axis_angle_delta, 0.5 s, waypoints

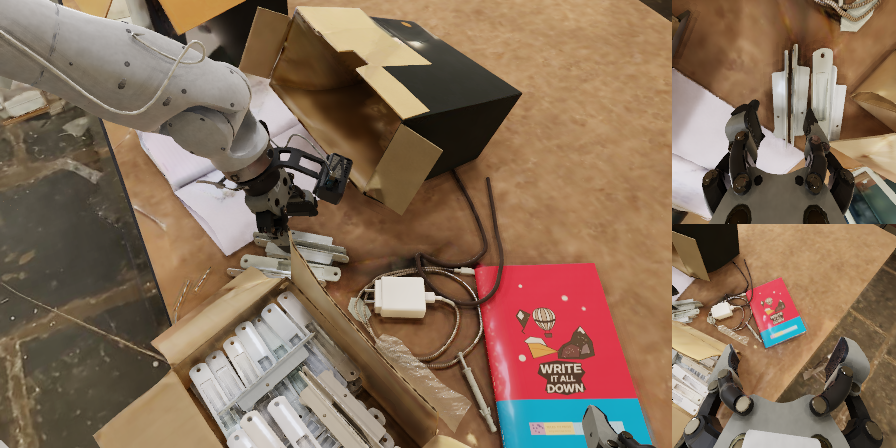R 458 -338 260, 79 22 -57, 29 -96 2, 121. L 530 148 39, 17 -33 -93, -90 -44 0, 56. Camera 196 -203 714, 46 37 -81, 63 -78 0

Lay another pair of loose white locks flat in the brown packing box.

left position: -0.5 -0.1 -0.5; rotation: 0.90 0.32 0.30 0.1; gripper: 5.5
